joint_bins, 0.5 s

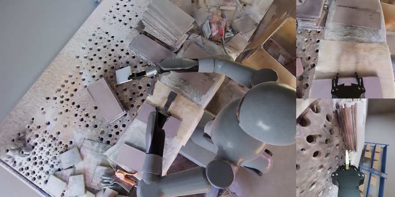R joints 47 17 -56 -59 -45 -8 21, 633 15 90, 65 58 -49, 38 32 87, 9. L joints -78 46 104 -109 -49 48 -24, 333 72 66, 3 -36 -93, -100 -10 0, 68. Camera 339 255 1281, 10 -16 -98, -84 -54 0

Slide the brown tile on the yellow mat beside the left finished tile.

134 109 128 151 124 150 132 0 130 145 126 121 122 132 136 249
